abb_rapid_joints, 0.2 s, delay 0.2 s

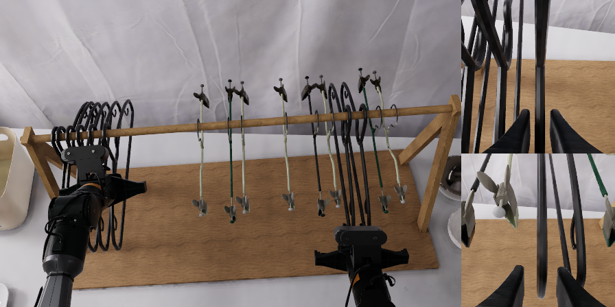R joints 27 85 -50 -89 26 104, 394 -139 238, 90 7 -43, 8 -100 1, 25. L joints 5 93 -84 -1 42 -2, 456 348 280, 68 10 -73, 15 -99 0, 15. Camera 10 -1 1075, 55 12 -83, 10 -99 -8
T_ROB_R: MoveAbsJ [27.2,85.4,-50.2,-89.5,26.4,104.5], vmax, fine, tool0;
T_ROB_R: g_MoveTo 25.2;
T_ROB_L: MoveAbsJ [4.6,93.2,-83.7,-1.0,42.0,-1.7], vmax, fine, tool0;
T_ROB_L: g_MoveTo 15.1;

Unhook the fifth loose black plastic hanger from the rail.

T_ROB_R: MoveAbsJ [26.4,87.4,-51.7,-90.6,26.0,105.6], vmax, fine, tool0;
T_ROB_R: g_MoveTo 0.0;
T_ROB_L: MoveAbsJ [5.0,87.0,-81.5,-0.8,46.0,-1.4], vmax, fine, tool0;
T_ROB_L: g_MoveTo 16.0;
